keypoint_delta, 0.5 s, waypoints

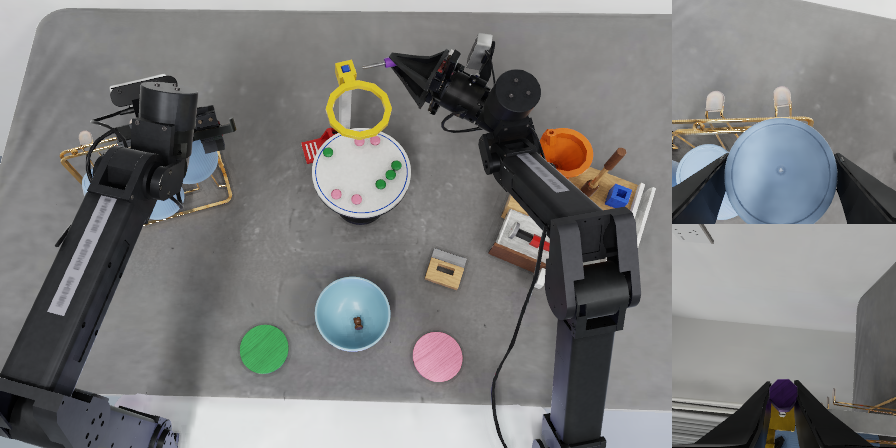R 74 737 556, -86 -9 50, -5 99 10, 13. L -248 725 438, -19 71 68, 97 0 26, 61. Camera 976, -2 93 37, 100 2 0

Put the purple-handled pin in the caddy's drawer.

R594465353538598551541569530 L545463433568488471656526499
